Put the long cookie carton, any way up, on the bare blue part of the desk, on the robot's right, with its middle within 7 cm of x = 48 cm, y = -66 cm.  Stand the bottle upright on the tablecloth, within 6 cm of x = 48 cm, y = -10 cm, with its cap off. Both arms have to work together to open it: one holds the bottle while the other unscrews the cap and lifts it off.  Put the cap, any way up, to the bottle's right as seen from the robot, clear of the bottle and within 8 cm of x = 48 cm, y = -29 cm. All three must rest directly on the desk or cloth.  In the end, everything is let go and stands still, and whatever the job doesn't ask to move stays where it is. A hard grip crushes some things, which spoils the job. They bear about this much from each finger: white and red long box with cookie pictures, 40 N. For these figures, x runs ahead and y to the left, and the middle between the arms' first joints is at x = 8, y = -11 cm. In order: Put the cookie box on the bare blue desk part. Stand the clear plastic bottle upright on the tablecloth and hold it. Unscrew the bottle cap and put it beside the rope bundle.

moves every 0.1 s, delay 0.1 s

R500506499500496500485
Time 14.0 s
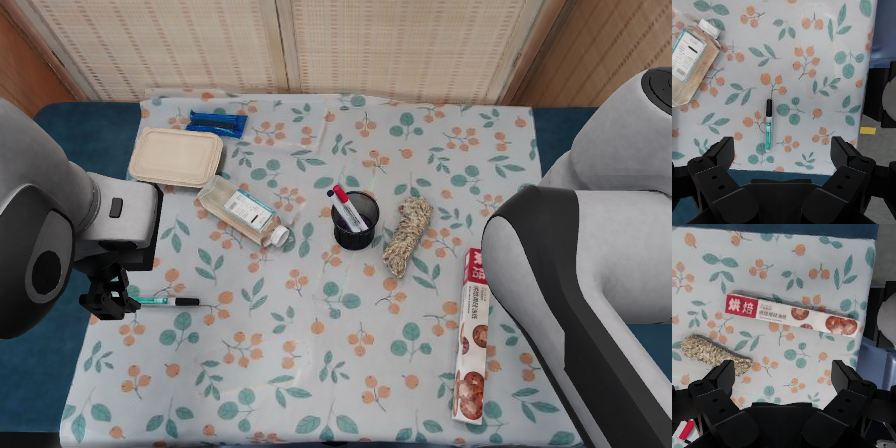C566 R557647298497600496500496400085e559560182 L431647298500600499502499400085e435560181

R500512498500492500485
R501521497501487500489
R502525498502483500500
R502527497502482500500
R502527497501482500500
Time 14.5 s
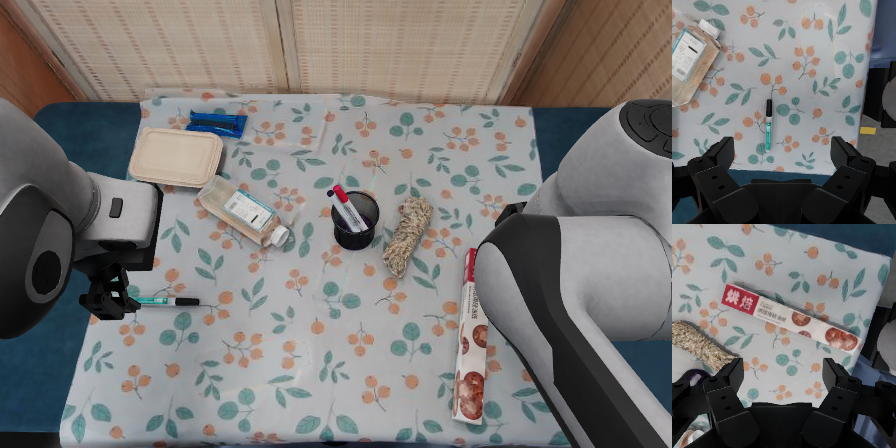C566 R558655296498600497522497402070e561560183 L431647298500600499502499400085e435560181

R502527497501482499500
R502527498501482500500
R501528497501482500500
R502528497501482500500
R502528497501482500500
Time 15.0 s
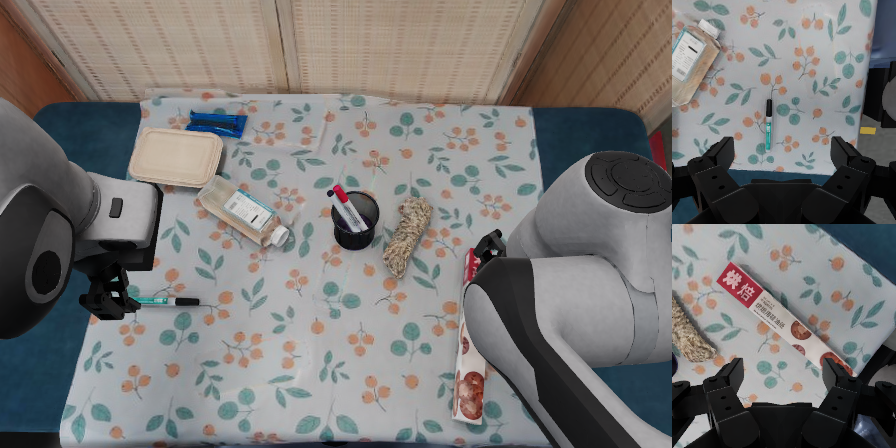C566 R558669294499600498553498415070e564558186 L431647298500600499502499400085e435560181

R501527497501482500500
R501527497501482500500
R501528498501482500500
R502529497501482500500
R502528497501482500500
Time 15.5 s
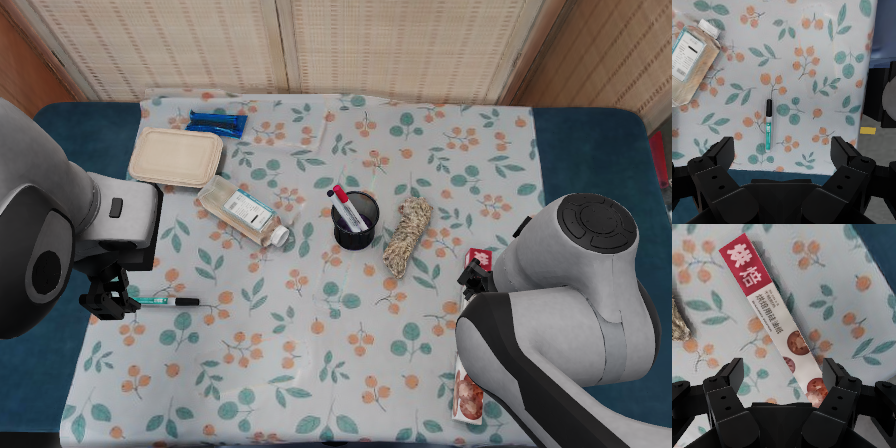C566 R559683292500600499578499437070e566556194 L431647298500600499502499400085e435560181

R501528497501481500500
R501526497501483500500
R501517499500490500500
R501514499500492500500
R501512500500491500500
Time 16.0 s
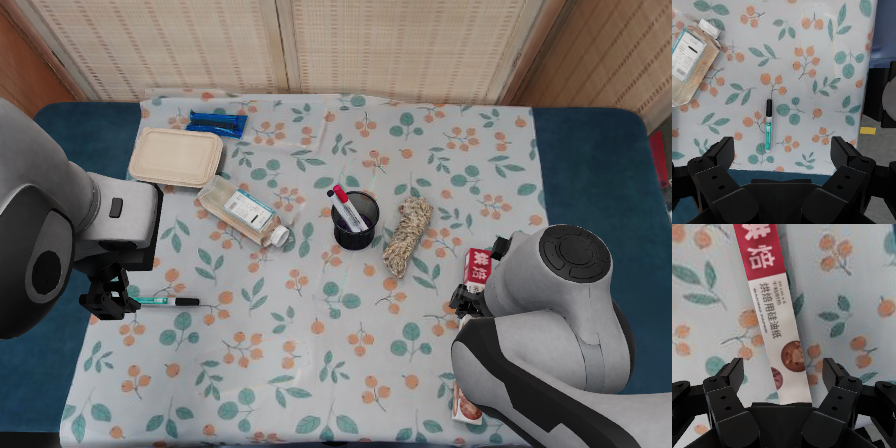C566 R559695290500600500592500461070e566553206 L431647298500600499502499400085e435560181

R501515499500491500500
R501513499500493500500
R500508500501495500500
R501507500501496500500
R500507499500495500500
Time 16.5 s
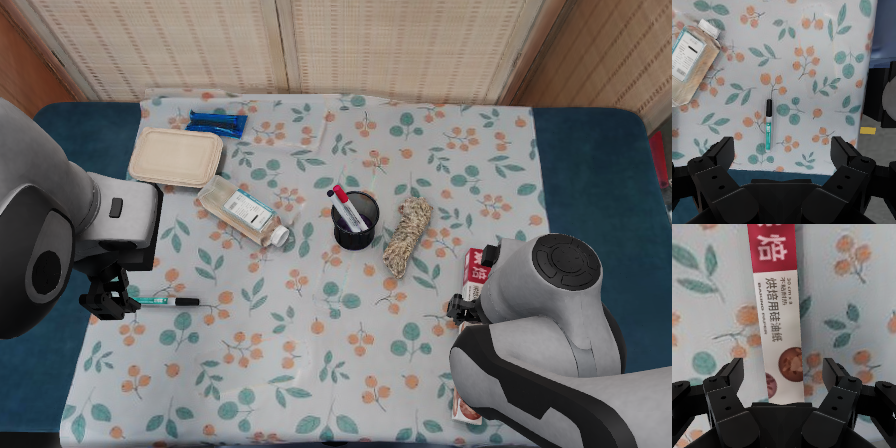C566 R559700290500600500596500473070e566552213 L431647298500600499502499400085e435560181

R500508499500495500500
R500508499500495500500
R501506500500497500500
R501503500
hold
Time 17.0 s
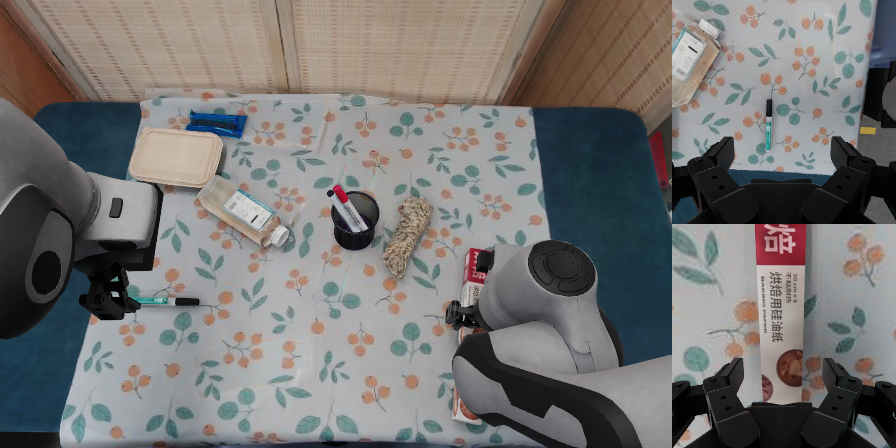C566 R559703289500600499598500479070e567552218 L431647298500600499502499400085e435560181

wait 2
R500505502
R500509502
R499514502
R499514501
R499512501
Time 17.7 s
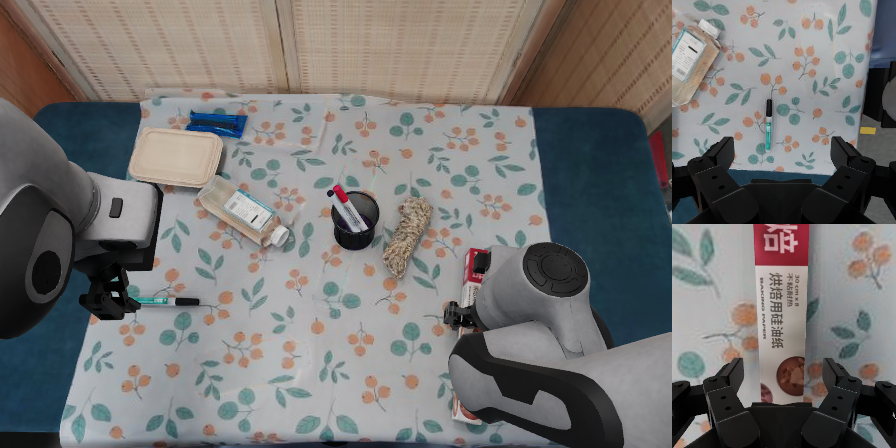C566 R559707290501600499598499480070e566553224 L431647298500600499502499400085e435560181

R500508501
R500506501
R500507501
R500508500
R499507501
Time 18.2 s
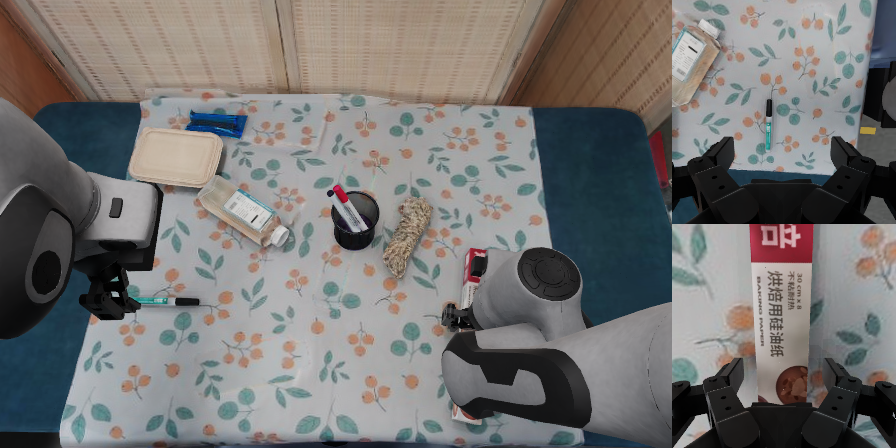C566 R559711290500600499598499480070e563553232 L431647298500600499502499400085e435560181

R500505500
R500504501
R500503500
hold
hold
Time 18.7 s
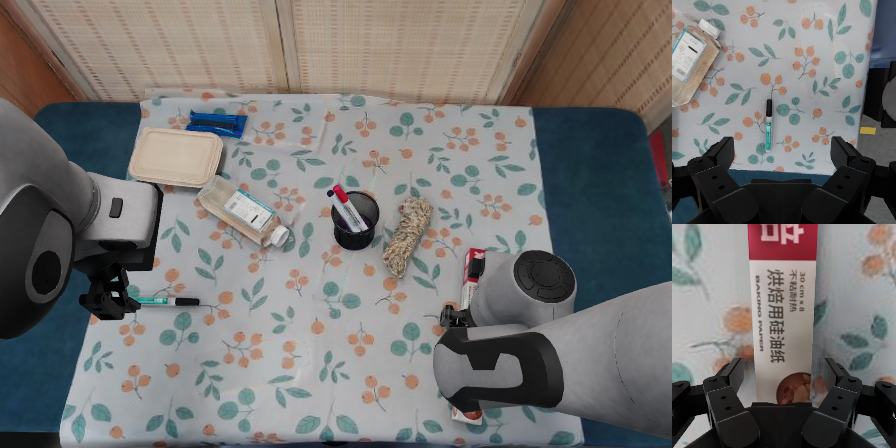C566 R559714290500600500598499480070e560554236 L431647298500600499502499400085e435560181

hold
hold
R500500500501500500460
R500500500501499500460
R501501499500499500460
R501501499500500500463
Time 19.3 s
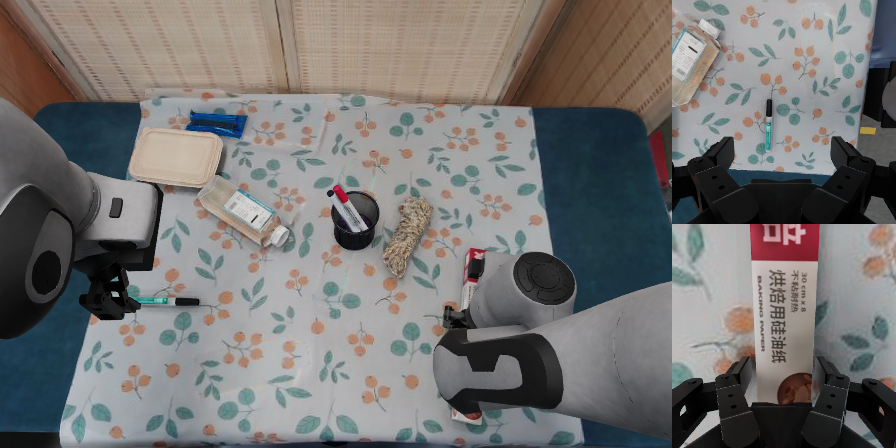C566 R559714290500600500598500480052e560554236 L431647298500600499502499400085e435560181

R501500500500500500472
R500500501500500500481
R500495500500500500487
R500489500500500500487
R500475500500500500487
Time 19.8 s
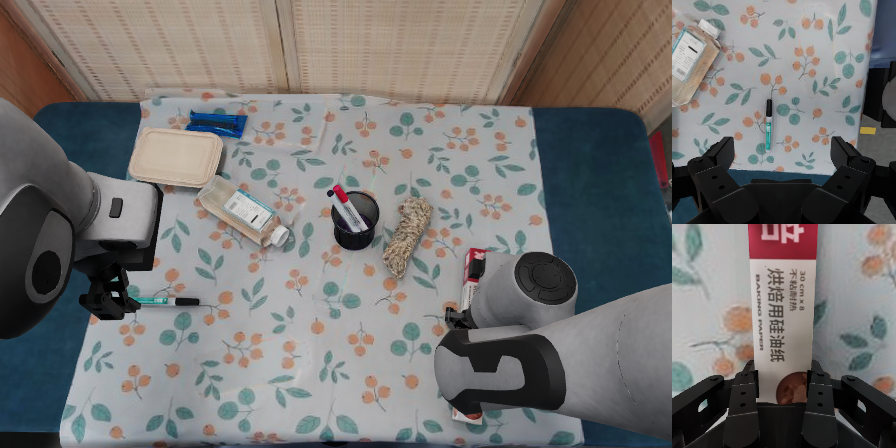C566 R559713290501600500598500480033e561554234 L431647298500600499502499400085e435560181

R500465500
R499469499
R499478498
R499493498
R500497499
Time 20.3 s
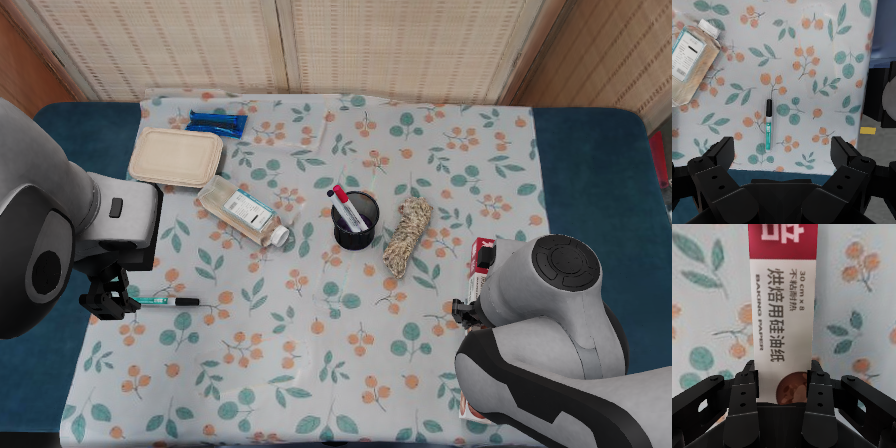C566 R559700290500600500598500480033e569553214 L431647298500600499502499400085e435560181

hold
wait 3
R506499503
R512499506500499500490
R523500511500497500490
R529501513500497500490
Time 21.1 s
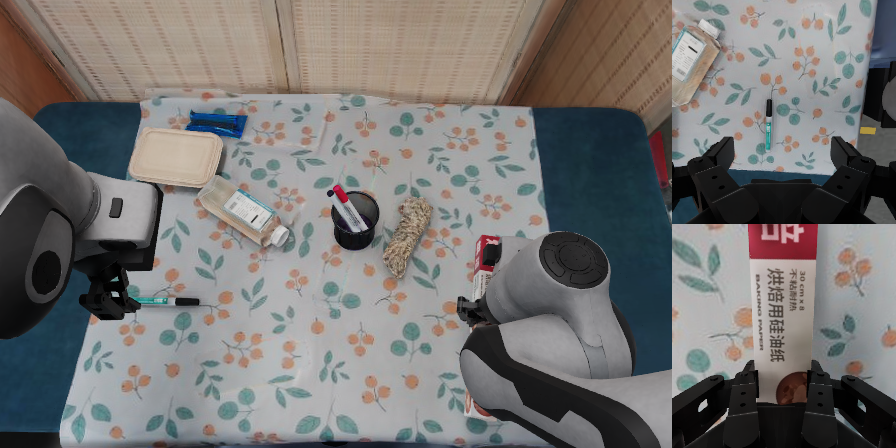C566 R562700291500600500598500481033e569553214 L431647298500600499502499400085e435560181

R533501515500497500490
R532500515500497501490
R532501515499497501490
R531501515499497500490
R530501515500497500490
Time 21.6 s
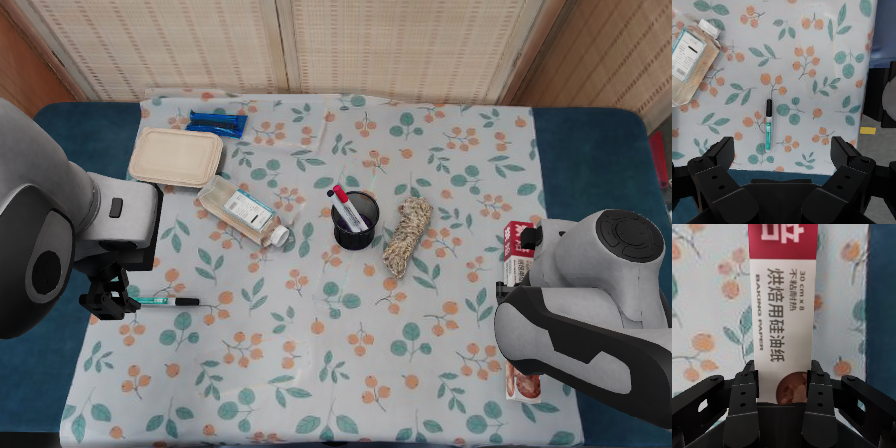C566 R579700298500600500599500486033e570553221 L431647298500600499502499400085e435560181

R530501515500497500490
R532501515500497501490
R532501516500497500490
R531500516500497500490
R531500515500497500490
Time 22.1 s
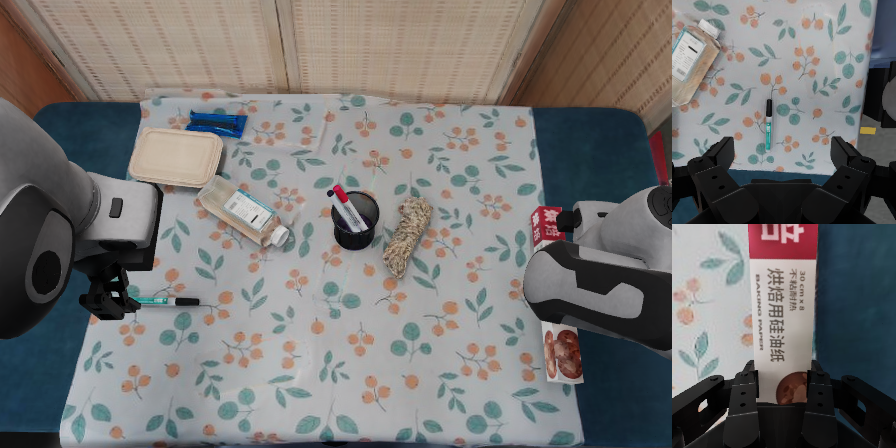C566 R595700306500600500600500491033e569554231 L431647298500600499502499400085e435560181

R531501515499497501490
R531501515499497501490
R531501516500497500490
R532500515500497500490
R532500514500497501490
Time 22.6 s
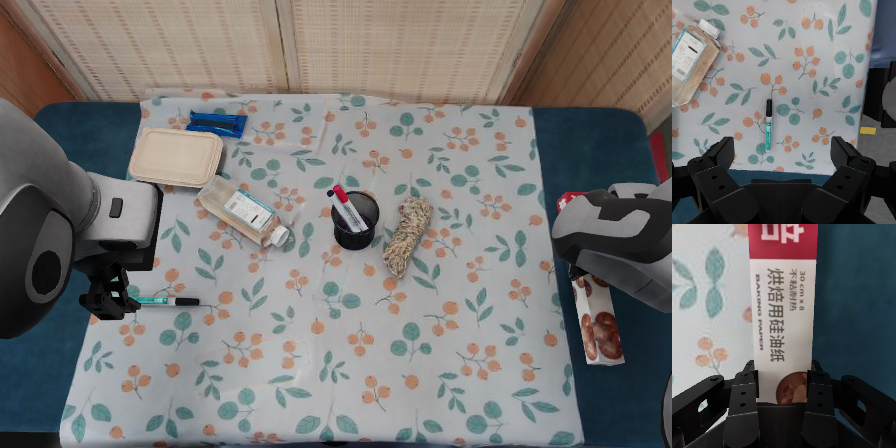C566 R611700313501600500600499497033e565557244 L431647298500600499502499400085e435560181

R532500516500497501490
R531505516500497500490
R527510514
R516509509500498500490
R509512507
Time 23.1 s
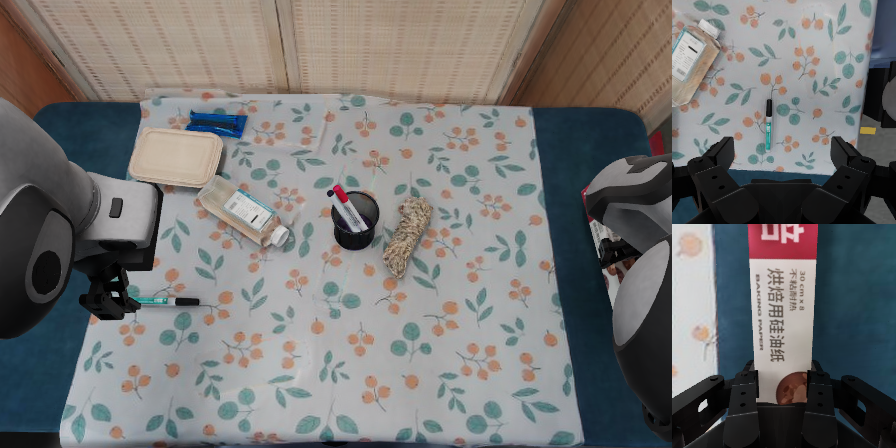C566 R627702319501600499600499501033e566562257 L431647298500600499502499400085e435560181

R506514505
R509518505
R507513505
R502508504
R501507502
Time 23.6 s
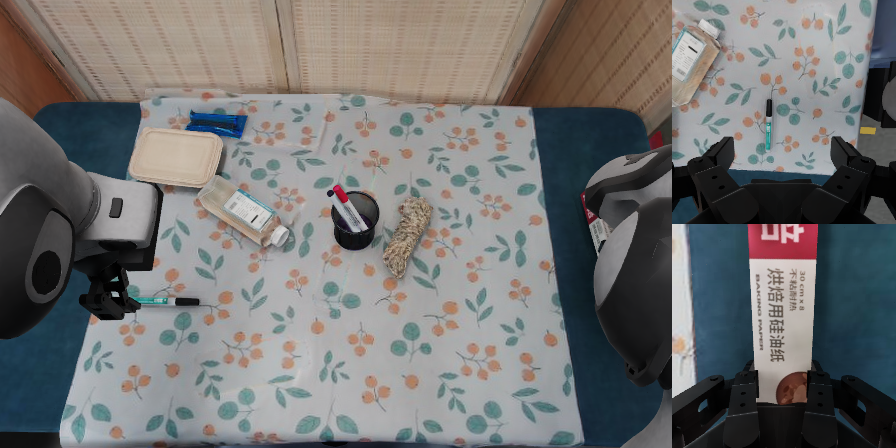C566 R630709321500600499600500502033e567567264 L431647298500600499502499400085e435560181

R501510501
R501509501
R501507502
R502507502
R502508502
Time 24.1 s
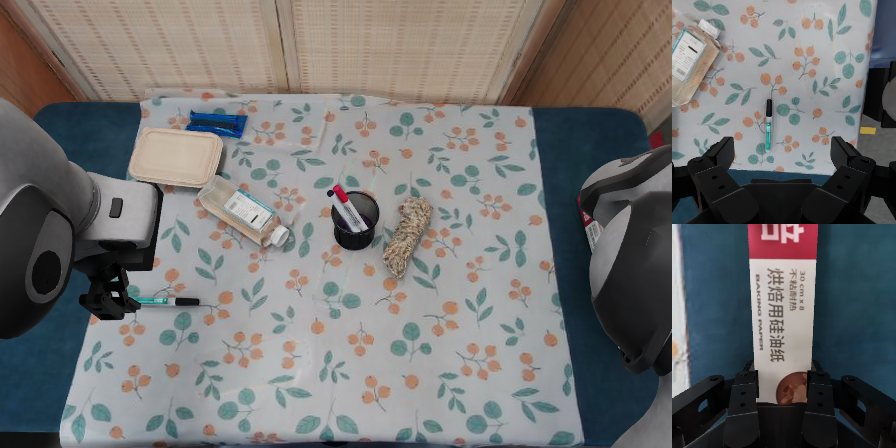C566 R630712321500600500600500502033e568569266 L431647298500600499502499400085e435560181

R501505502
R501502501
R501502501
R501502501
R501502501
R501502501
R501502501
R501502501
R501502501
R501502501
R501502501
R501502501
R501502501
R501502501500499500529 L502503504500502501500
R501501501500499500529 L505507509500503502500
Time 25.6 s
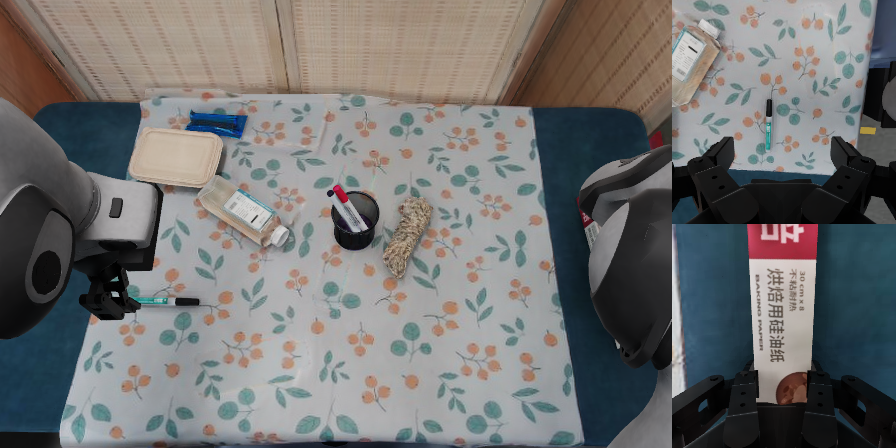C566 R630714321500600500600500502034e568570267 L431647298500600499502499400085e435559182

R501501501500499500528 L509514517501506503500
R500499501500500500519 L511518522501507504500
R500492500500500500510 L512520524501508505500
R500486500 L512519525501508505500
R499473499 L512519525501509505500
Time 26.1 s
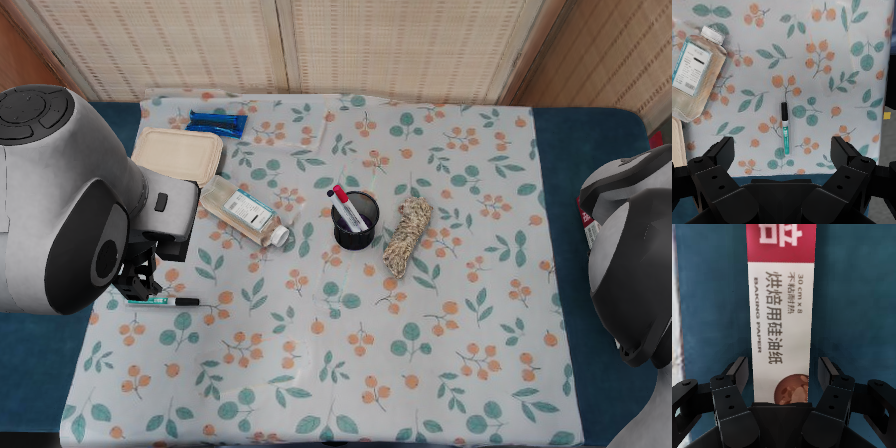C566 R630713321500600500600500503062e568569266 L436655307493600501489500401085e435556192

R498465498 L512520524501508505500
R495463497 L512521523501508505500
R493465497 L512521524502508504500
R490470497 L511521523502508504500
R489471497 L511522523502507504500
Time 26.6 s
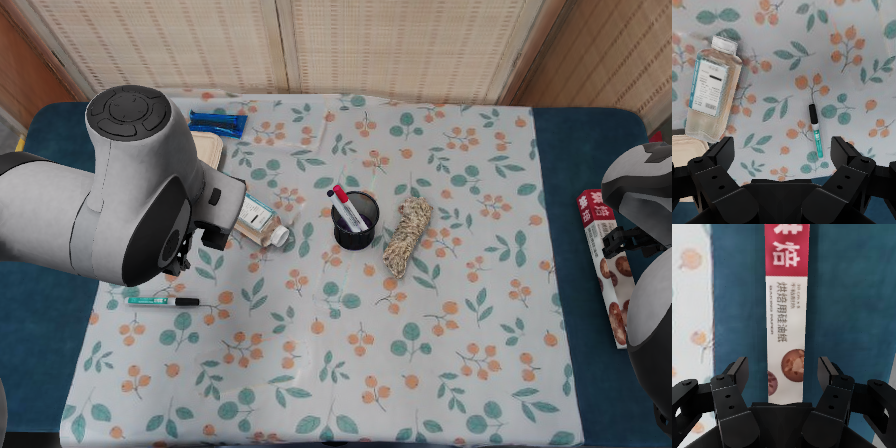C566 R629696322500600500600500503062e567561254 L443665319486599505474501404085e436552209

R489473497 L511522522501507505500
R490475496 L511522523501507505500
R490477497 L509522523502507504500
R490478497 L510523523502507504500
R491480497 L509524521502507504500
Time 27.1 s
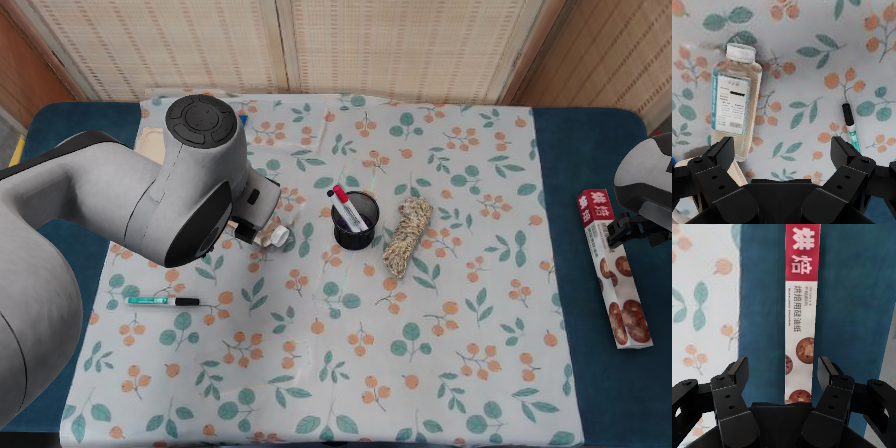C566 R624683322500600500600500503062e568556240 L449677330479597510460501408085e438553227

R492482496 L510524522502507504500
R493484497 L510525521502507504500
R493486497 L508524520501506504500
R495491498 L506515513501503502500
R497494498 L505511511501503502500
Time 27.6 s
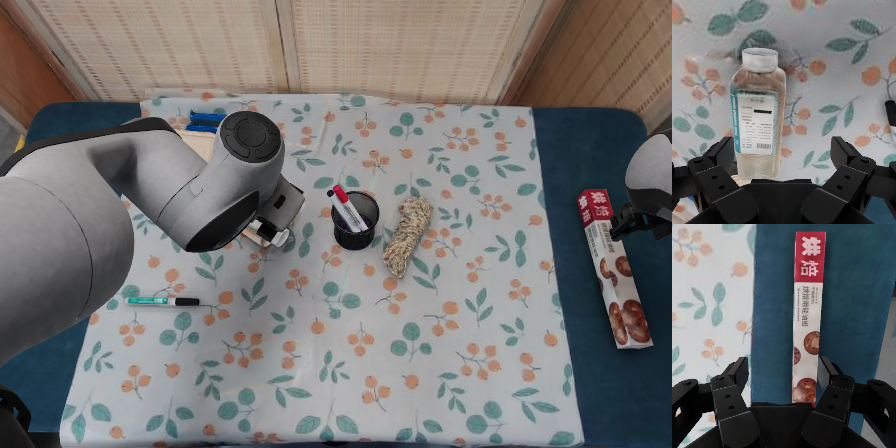C566 R620675321500600500600500503062e570554231 L453688338475596515449500414085e438556242

R497495498 L504510509502504502500
R497493498 L505515510501503502500
R497493498 L504514509501502501500
R498495498 L502508508
R498496498 L502505506501501501500
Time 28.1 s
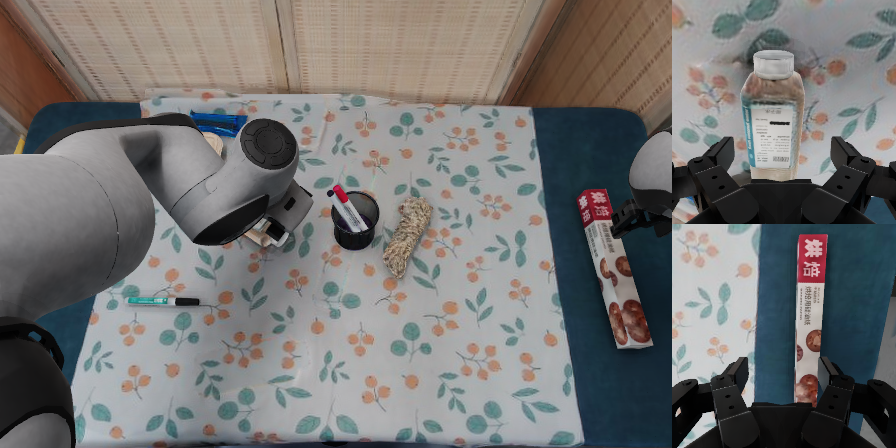C566 R619672321500600500600500503062e570553228 L456695343473595518445500417085e438560251

R498496498 L502507505500502501500
R498495498 L502507505
R499497498 L502505504
R499497498 L501502502
R499496498
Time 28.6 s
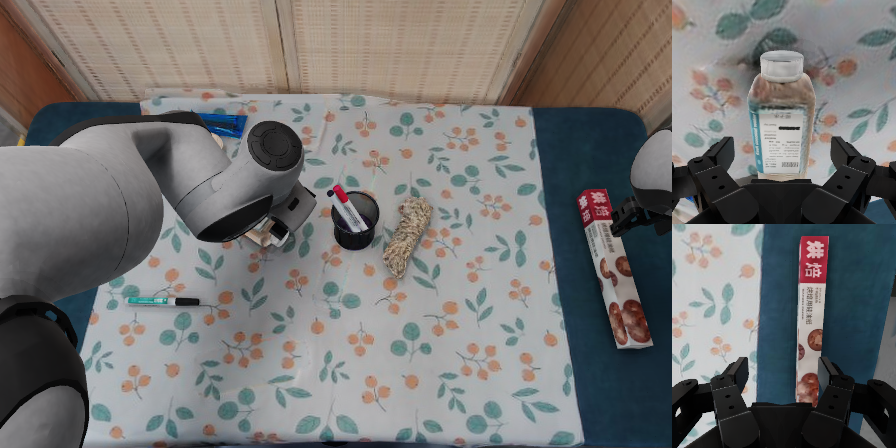C566 R618670321500600500600500503062e571553226 L457697345473594519443500418085e439561254

R498496498
R498496498
R500498498
R500499498
R500499498
